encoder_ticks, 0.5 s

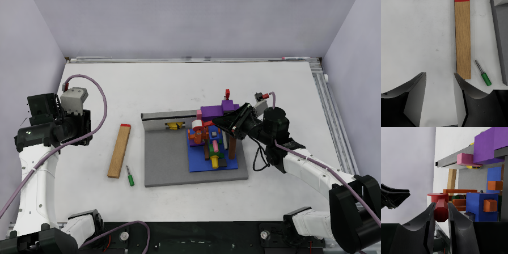R joints 21 73 34 24 -26 65, 313 -81 194, 66 71 -24, 7 -38 -92, 16. L joints 13 62 61 -51 14 18, 266 336 201, 65 -10 -76, -16 -99 0, 38. Camera -168 9 954, 52 0 -86, -1 -100 0
2286,2884,2429,2323,1754,2790,16,2193,2753,2743,1472,2212,2248,38

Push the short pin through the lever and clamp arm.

2277,2915,2456,2280,1739,2799,0,2193,2753,2743,1472,2212,2248,38
